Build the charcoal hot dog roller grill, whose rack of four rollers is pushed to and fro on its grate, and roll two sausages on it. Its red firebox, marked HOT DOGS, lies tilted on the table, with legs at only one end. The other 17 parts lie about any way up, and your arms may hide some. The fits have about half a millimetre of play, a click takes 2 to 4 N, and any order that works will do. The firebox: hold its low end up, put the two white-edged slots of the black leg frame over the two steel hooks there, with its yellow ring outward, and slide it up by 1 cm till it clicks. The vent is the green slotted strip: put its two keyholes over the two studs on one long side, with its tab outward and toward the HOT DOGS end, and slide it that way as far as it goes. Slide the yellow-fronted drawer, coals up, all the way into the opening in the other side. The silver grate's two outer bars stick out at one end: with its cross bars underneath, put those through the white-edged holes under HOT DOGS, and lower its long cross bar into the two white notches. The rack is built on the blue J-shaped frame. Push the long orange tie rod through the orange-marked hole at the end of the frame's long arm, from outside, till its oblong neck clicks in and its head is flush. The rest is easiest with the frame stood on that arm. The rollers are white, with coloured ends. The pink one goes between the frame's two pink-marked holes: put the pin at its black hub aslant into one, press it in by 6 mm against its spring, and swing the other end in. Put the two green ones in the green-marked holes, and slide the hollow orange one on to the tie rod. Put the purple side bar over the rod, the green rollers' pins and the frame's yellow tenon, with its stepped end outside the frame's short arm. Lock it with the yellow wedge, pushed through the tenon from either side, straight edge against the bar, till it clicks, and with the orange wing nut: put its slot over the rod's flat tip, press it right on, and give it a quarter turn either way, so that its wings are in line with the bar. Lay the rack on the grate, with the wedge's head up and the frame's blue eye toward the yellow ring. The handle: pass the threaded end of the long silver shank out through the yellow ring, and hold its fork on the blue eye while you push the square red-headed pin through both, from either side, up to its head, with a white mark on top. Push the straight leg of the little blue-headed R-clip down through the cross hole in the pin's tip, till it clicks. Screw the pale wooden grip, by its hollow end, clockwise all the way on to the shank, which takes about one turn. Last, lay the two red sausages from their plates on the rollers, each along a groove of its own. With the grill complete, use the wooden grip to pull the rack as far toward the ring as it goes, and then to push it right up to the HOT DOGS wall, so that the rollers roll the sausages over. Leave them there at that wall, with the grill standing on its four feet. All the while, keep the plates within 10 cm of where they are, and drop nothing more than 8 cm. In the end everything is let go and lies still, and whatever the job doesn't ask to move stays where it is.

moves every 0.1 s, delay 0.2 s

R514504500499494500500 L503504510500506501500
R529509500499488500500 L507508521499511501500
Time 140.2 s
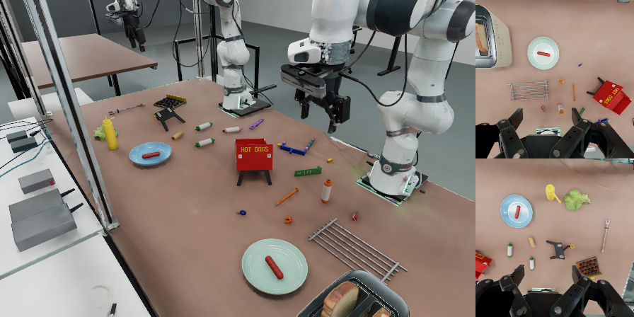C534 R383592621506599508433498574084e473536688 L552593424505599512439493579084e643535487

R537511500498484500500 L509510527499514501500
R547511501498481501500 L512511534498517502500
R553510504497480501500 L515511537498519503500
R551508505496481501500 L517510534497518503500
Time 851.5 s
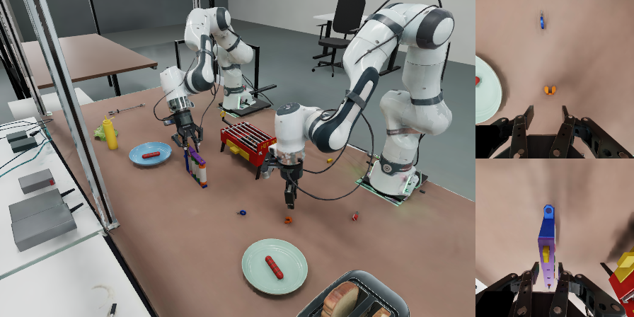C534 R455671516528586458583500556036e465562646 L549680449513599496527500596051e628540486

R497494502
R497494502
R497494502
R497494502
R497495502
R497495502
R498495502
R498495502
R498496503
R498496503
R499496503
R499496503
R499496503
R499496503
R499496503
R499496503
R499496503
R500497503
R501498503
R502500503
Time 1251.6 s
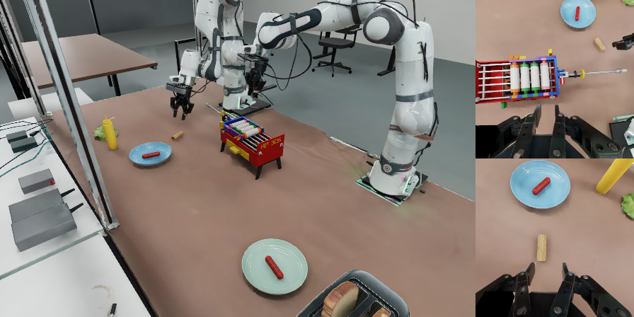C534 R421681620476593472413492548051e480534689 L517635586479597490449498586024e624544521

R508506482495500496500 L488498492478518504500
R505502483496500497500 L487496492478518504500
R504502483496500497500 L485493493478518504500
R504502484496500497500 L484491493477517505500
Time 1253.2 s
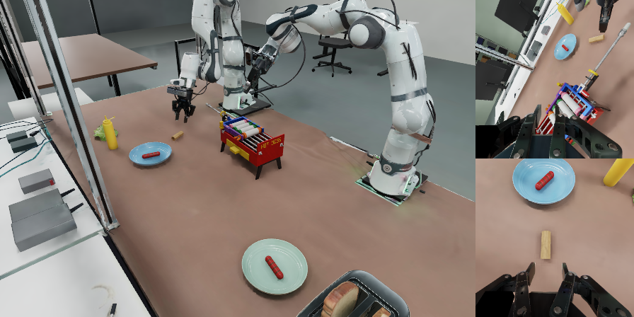C534 R423684620480593470412497548051e474535688 L509627583445561443508572569024e621551534

R503502485497501497500 L483462516475512509500
R503502485497501497500 L484460518475511509500
R503502485497501497500 L486457522475511510500
R503502485497501497500 L488455524475510510500
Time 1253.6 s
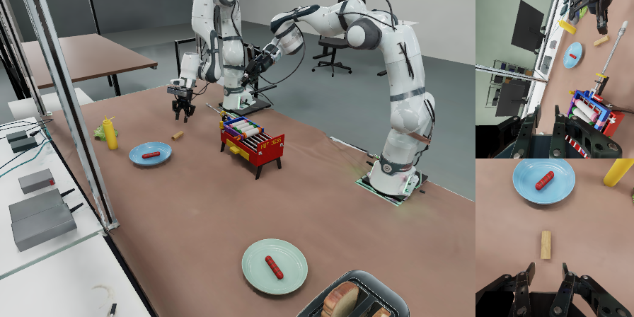C534 R423684620480593470412497548051e474535688 L506618586434543438512587548024e621553538

R503502485497500497500 L490455526476510511500
R501503488497500498500 L492455528476509511500
R499503493 L494459527479508511500
R499503496 L495464527481506510500
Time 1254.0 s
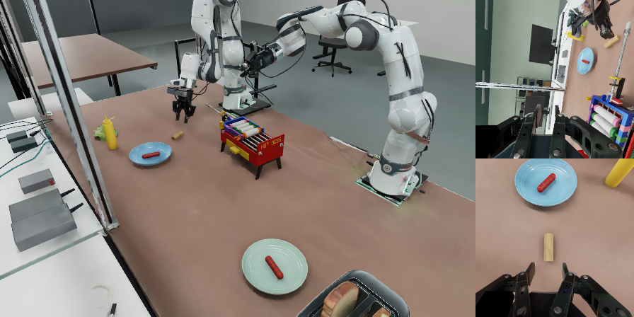C534 R424684618481593469413498549051e473536688 L504608593425523438510597524024e623556543

R499502498 L494482524485505509500
R498501499 L493497522488504508500
R498501499 L492517517492502507500
R498500499 L491529514495501506500
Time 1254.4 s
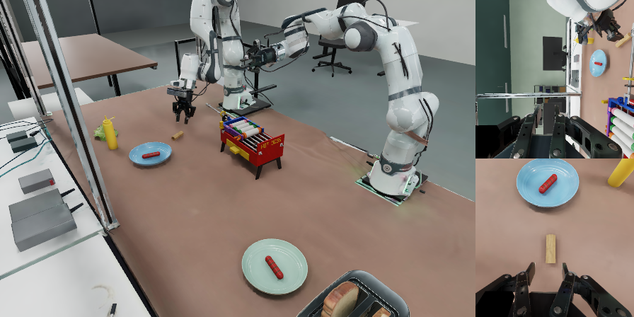C534 R424685616482593468413500549051e472536688 L505601599420508440506600506024e624558547

R498500499 L490533512497501506500
R498500499 L490535510499501507500
R498500499 L491535509500501507500
R498500499 L492536509500501507500
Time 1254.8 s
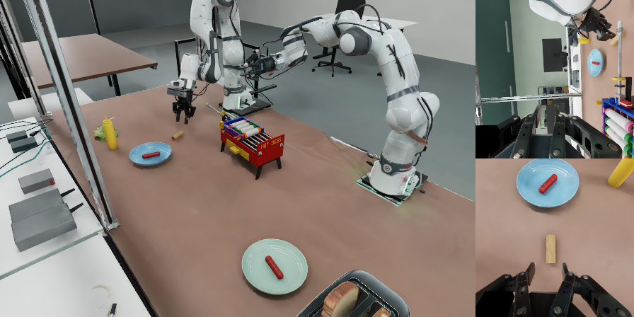C534 R424685616482593468413500549051e472536688 L504613602420505441506600500024e621563551

R498500499 L493522508501501507500
R498501499 L494522508501501507500
R498501500 L494524507501502507500
R498501500 L495530506501502507500
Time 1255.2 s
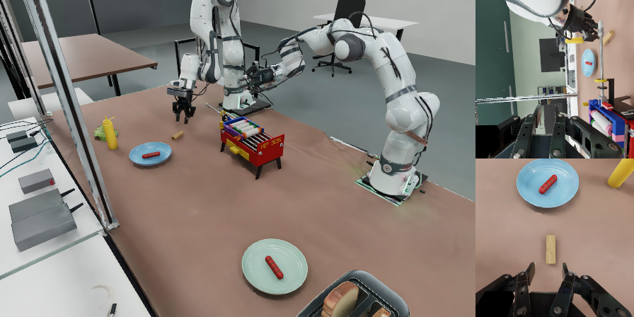C534 R424685616482593467413500549051e472536688 L504626602420504440506600499024e619570554

L494523506501502507500
L494526505501502507500
L494525505501502506500
L494524504501502506500
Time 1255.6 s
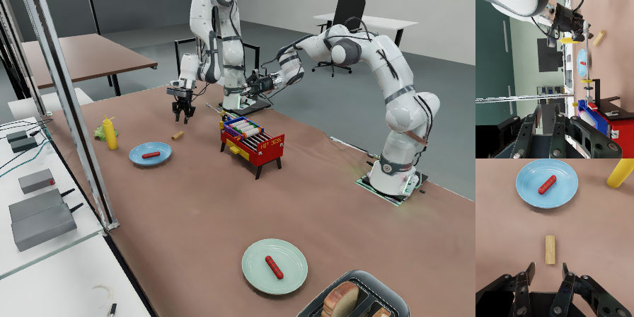C534 R424685616482593467413500549051e471536688 L504637602420504440506600499024e617574557

L494521505501502506500
L493511506501502506500
L492507506501502507500
L491504506501502507500
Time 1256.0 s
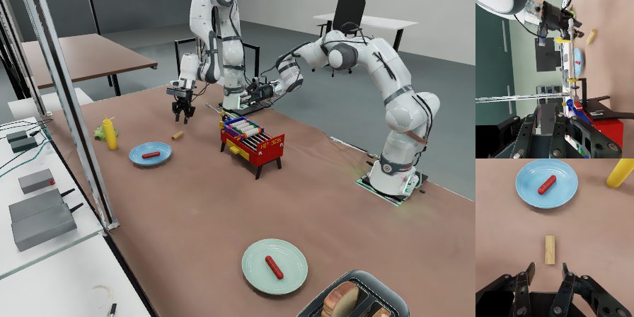C534 R424685616482593467413500549051e471536688 L505647601420504440506600499024e615578558

L491503505501502507500
L492503505501502506500
L492502505501502506500
L492502506501503506500
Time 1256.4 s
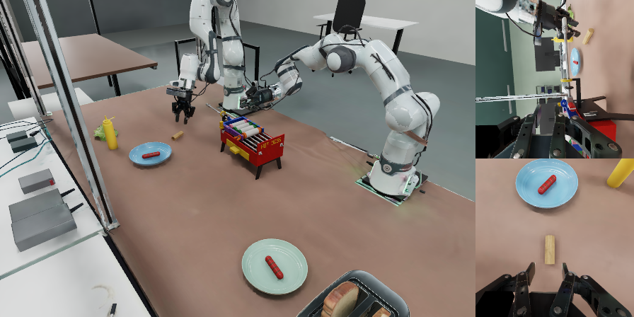C534 R424685616482593467413500549051e471536688 L504651600420504440505600499024e615581559

L492502506501503506500
L492502505501503506500
L492500506502503506500
L492497507502503506500
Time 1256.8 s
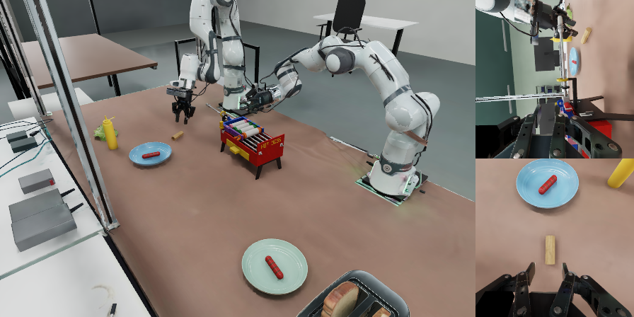C534 R424685616482593467413500549051e471536688 L504653600420503440505600499024e614583560

L492495507502503506500
L492493508501503506500
L492493508501503506500
L492493508501503506500
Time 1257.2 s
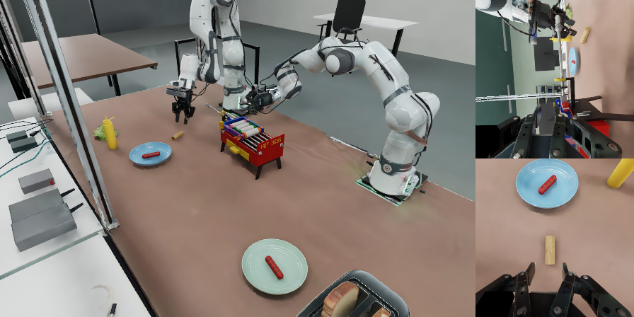C534 R424685616482593467413500549051e471536688 L504655599420503440505600499024e614583560

L492494508501503505500
L492494507501503505500
L492494507501503505500
L492494507501503505500
L492494507501503505500
L492494507501503505500
L494495506502502505500
L496498504501501503500
L497499503
L498499502
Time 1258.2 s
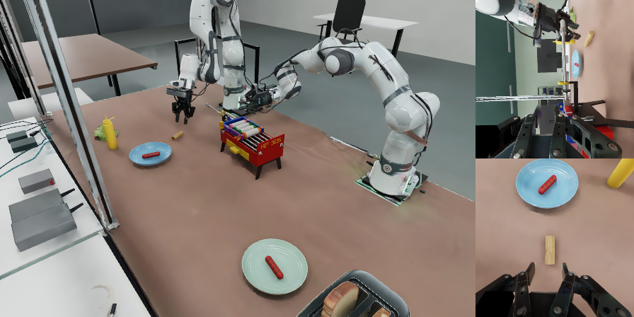C534 R424685616482593467413500549051e471536688 L503653601419501441501600499024e614584560

hold
hold
hold
hold
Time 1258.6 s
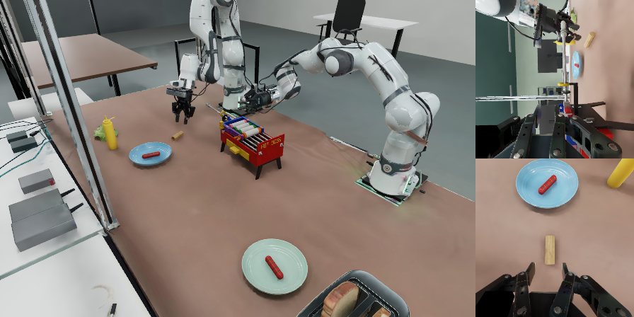C534 R424685616482593467413500549051e471536688 L502653601419500441501600500024e613585560

L497507497
L494514495
L494516494
L492517494
L492516495
L492514496
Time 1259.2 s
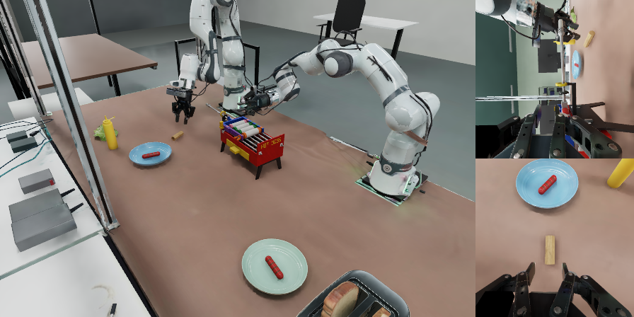C534 R424685616482593467413500549051e471536688 L501656600419499441500600499024e613586561

L492512496
L493509497
L493509497
L493509497
